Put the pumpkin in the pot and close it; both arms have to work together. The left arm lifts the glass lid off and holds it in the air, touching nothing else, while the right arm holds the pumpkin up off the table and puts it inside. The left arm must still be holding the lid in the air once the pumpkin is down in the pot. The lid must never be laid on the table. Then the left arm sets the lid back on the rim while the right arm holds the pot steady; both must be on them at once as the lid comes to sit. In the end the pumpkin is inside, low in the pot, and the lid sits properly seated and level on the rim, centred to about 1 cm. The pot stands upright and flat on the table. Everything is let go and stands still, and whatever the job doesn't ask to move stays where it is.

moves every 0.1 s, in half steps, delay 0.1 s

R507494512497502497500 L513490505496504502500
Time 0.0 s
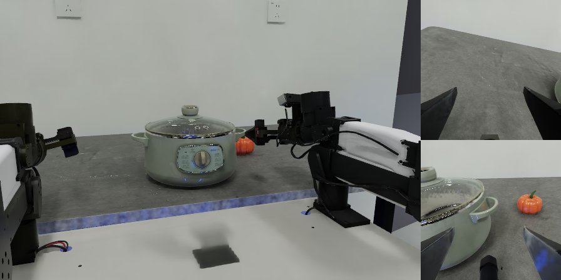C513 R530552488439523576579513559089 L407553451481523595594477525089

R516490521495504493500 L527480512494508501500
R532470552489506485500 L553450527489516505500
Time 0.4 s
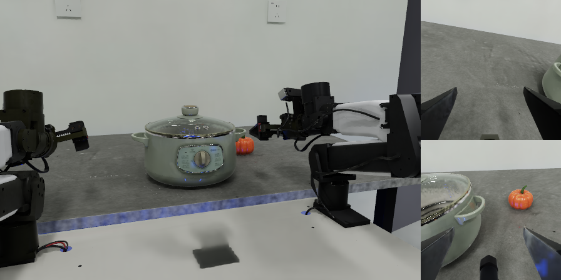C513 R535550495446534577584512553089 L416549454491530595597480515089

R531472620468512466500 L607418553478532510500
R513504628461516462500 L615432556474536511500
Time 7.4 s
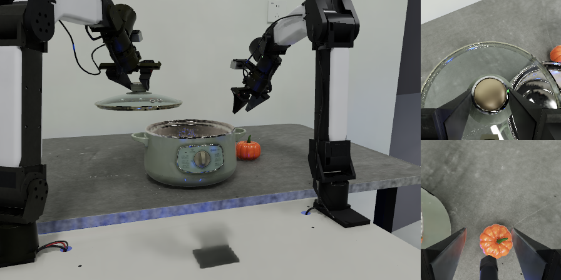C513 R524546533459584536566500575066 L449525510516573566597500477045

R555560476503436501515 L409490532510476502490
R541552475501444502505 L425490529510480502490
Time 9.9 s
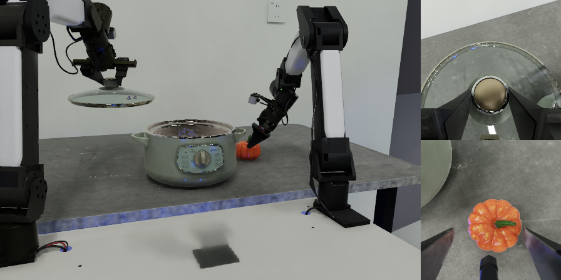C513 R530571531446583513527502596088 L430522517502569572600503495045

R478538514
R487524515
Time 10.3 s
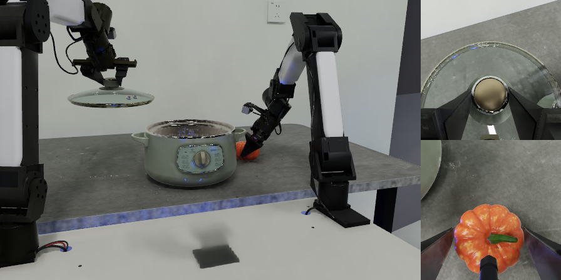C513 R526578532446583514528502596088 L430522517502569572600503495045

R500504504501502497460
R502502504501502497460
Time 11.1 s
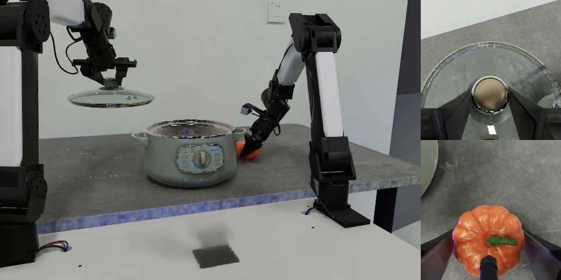C513 R526578533447583515528501596078 L430522517502569572600503495045

hold
R503484501
R500468500
R493424490500502500490
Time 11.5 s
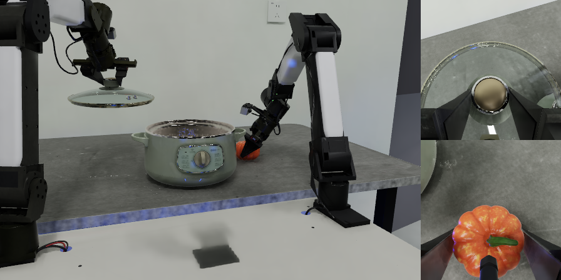C513 R526578533449584515529500596078 L430522517502569572600503495045

R484390483
R472366466500506504490
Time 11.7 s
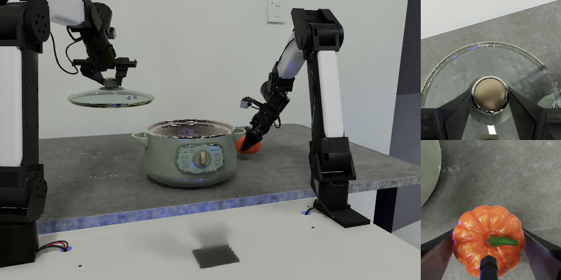C513 R526570533449585517530499595078 L430522517502569572600503495045

R466364452495508504490
R451378428495514502490
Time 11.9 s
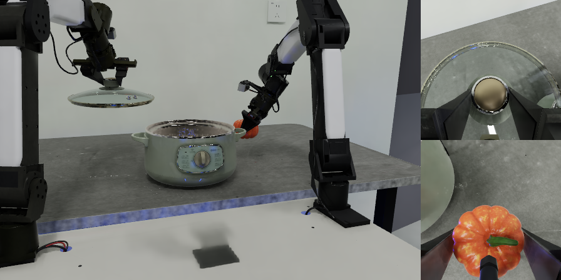C513 R523557530449584519531498595078 L430522517502569572600503495045

R440394413495518502490
R426424397495522502490
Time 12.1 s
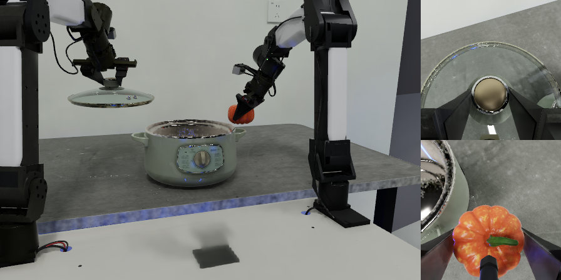C513 R518546524450584521535498594078 L430522517502569572600503495045

R420448389495526504490
R419472387495530504490
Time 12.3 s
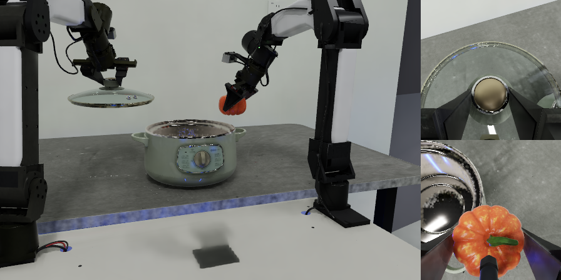C513 R511539514452584523540498591078 L430522517502569572600503495045

R419482396498532505490
R432490416500528504490
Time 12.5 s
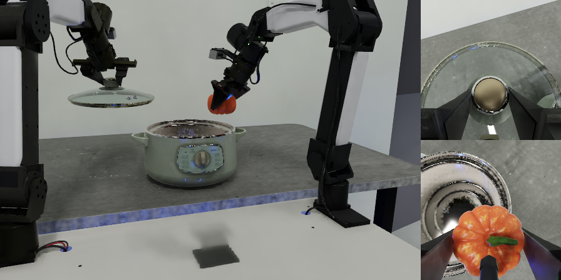C513 R503537502453585526547499588078 L430522517502569572600503495045

R444492433500524504490
R464492459502518504490
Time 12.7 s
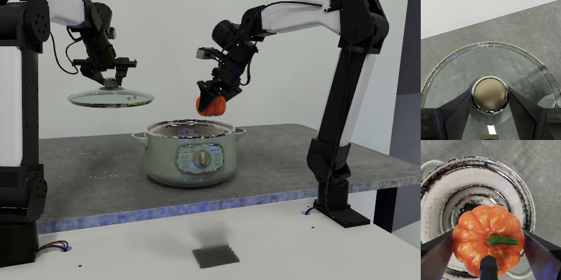C513 R497537494455585529553499585078 L430522517502569572600503495045

R475492474502512504490
R489492490502508504490
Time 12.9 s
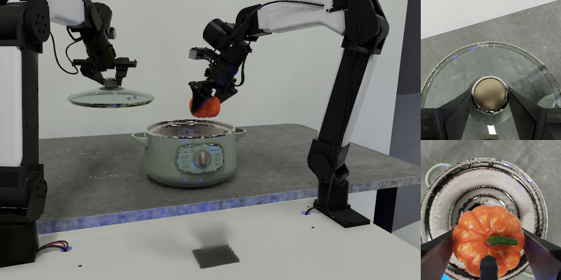C513 R494537490457585531557499582078 L430522517502569572600503495045

R494492496
R496492502
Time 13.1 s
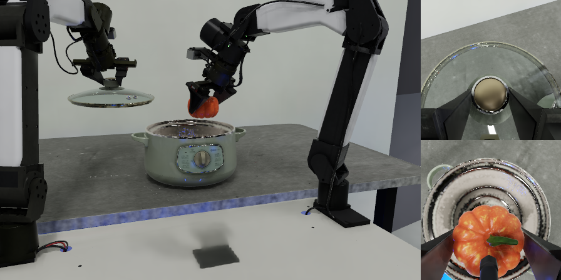C513 R493537489458585532559499581078 L430522517502569572600503495045

R496492502
R496492502
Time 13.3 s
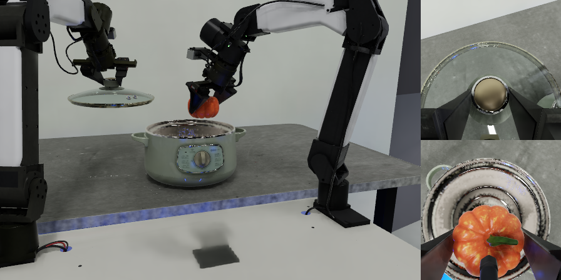C513 R493537489458585532559499580078 L430522517502569572600503495045

R496494502
R497496499
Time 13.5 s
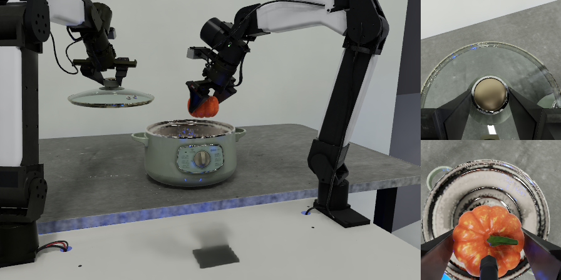C513 R493537489457584533559499580078 L430522517502569572600503495045

hold
hold
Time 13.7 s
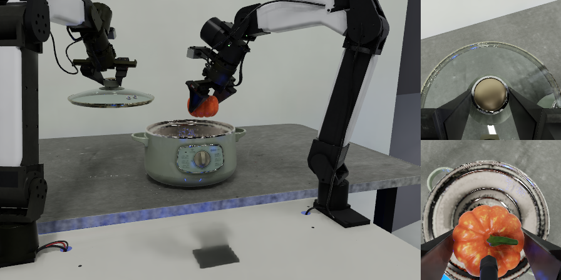C513 R493536489457584533559499580078 L430522517502569572600503495045

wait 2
R490512507
R481524511
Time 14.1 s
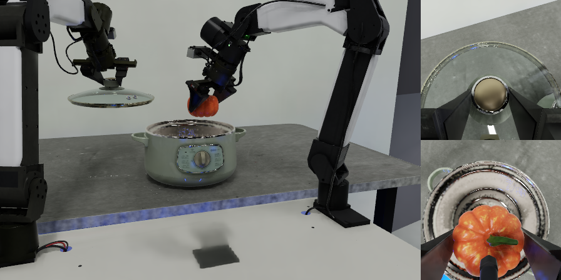C513 R492536489456584533559499580078 L430522517502569572600503495045

R464552522
R450574531
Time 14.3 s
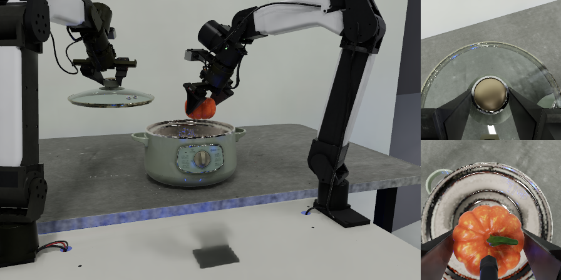C513 R490539491456584533559499581078 L430522517502569572600503495045

R449582533500498500490
R454580529
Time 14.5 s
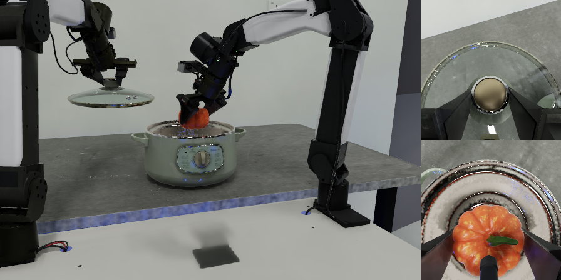C513 R486547494457585532559499581078 L430522517502569572600503495045

R464566522
R473562518
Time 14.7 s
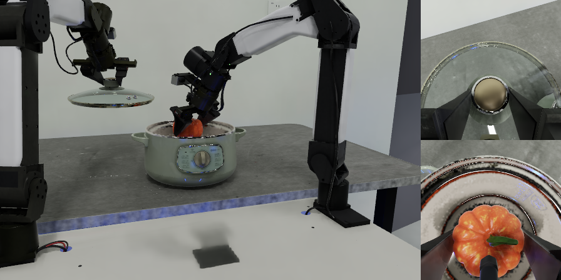C513 R482555496457585532559500581078 L430522517502569572600503495045

R482550513
R485542511
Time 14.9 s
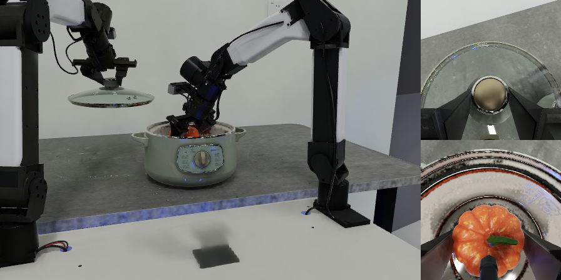C513 R479560497457584532559500581078 L430522517502569572600503495045

R492528508
R495520504
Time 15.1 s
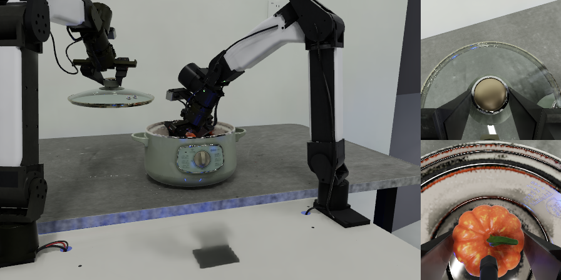C513 R478564498457584532559500581078 L430522517502569572600503495045

R499512503500498500514
R501506502500498500512
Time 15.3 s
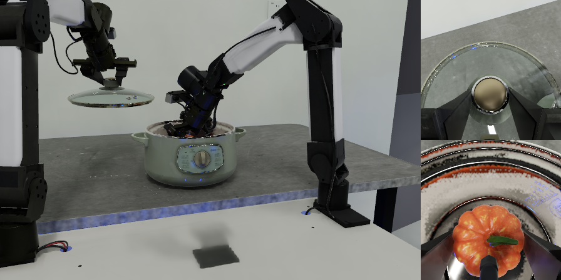C513 R478565498456584532559500581078 L430522517502569572600503495045

R503504501500498500510
R504506500
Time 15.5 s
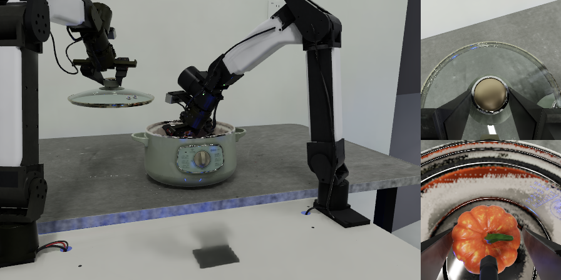C513 R477565499456584532559500581087 L430522517502569572600503495045

R504506498
R504504498
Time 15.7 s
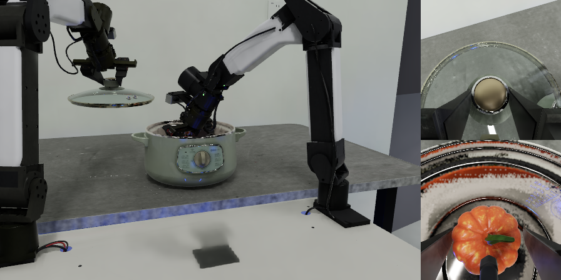C513 R477565499455584532559500581088 L430522517502569572600503495045

hold
hold
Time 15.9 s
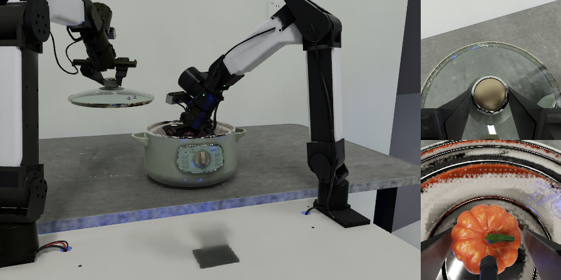C513 R478565498455584532558500581088 L430522517502569572600503495045

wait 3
R504488498
R507474495
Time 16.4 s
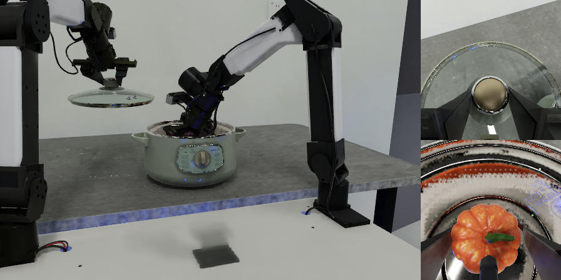C513 R478565498456584532558500581088 L430522517502569572600503495045

R518440487
R526414480
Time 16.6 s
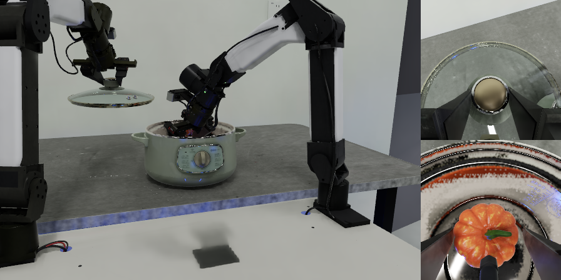C513 R479562498456584532558500581088 L430522517502569572600503495045

R549400467495512509500
R567402455492524517500
